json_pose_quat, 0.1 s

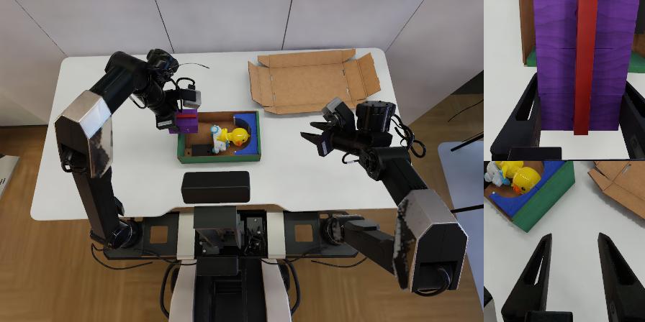R 250 -220 170, 53 60 -60, 68 -72 -13, 41. L 309 149 114, 1 -20 -98, -100 -10 1, 54. Camera -48 -36 820, 31 0 -95, -1 -100 0
{"right": {"position": [0.250, -0.220, 0.170], "rotation": [0.218, -0.843, -0.300, -0.390], "gripper": 0.041}, "left": {"position": [0.309, 0.149, 0.114], "rotation": [0.072, 0.737, -0.668, 0.074], "gripper": 0.054}}

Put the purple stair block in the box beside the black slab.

{"right": {"gripper": 0.040}, "left": {"position": [0.311, 0.139, 0.115], "rotation": [0.073, 0.721, -0.684, 0.078], "gripper": 0.014}}
